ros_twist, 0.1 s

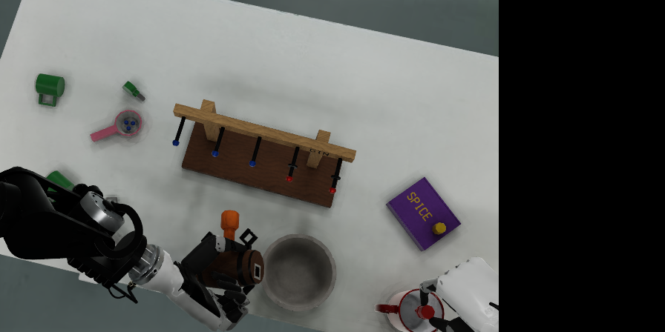R 271 -253 124, -46 53 -71, 76 65 1, 17, tips -57 134 162, -66 174 181, -59 123 127, -78 125 114, -99 131 105. L 257 23 140, 65 -60 -47, -76 -44 -48, 52, tips 5 108 197, 4 192 200, 20 129 150, 41 136 144, 62 141 138. Camera 199 -2 1002, 23 7 -97, 28 -96 0

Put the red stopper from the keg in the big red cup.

right_twist: {linear: {x: -0.001, y: 0.000, z: -0.086}, angular: {x: 0.01, y: 0.02, z: 0.00}}
right_gripper: {position: 0.000}
right_thumb: {thumb_x: 0.000, thumb_y: 0.000, thumb_z: 0.000}
right_index: {index_x: 0.000, index_y: 0.000, index_z: 0.000}
right_middle: {middle_x: 0.000, middle_y: 0.000, middle_z: 0.000}
right_ring: {ring_x: 0.000, ring_y: 0.000, ring_z: 0.000}
right_little: {little_x: 0.000, little_y: 0.000, little_z: 0.000}
left_twist: {linear: {x: 0.000, y: 0.000, z: 0.000}, angular: {x: 0.00, y: 0.00, z: 0.00}}
left_gripper: {position: 0.005}
left_thumb: {thumb_x: 0.000, thumb_y: 0.000, thumb_z: 0.000}
left_index: {index_x: 0.000, index_y: 0.000, index_z: 0.000}
left_middle: {middle_x: 0.000, middle_y: 0.000, middle_z: 0.000}
left_ring: {ring_x: 0.000, ring_y: 0.000, ring_z: 0.000}
left_little: {little_x: 0.000, little_y: 0.000, little_z: 0.000}
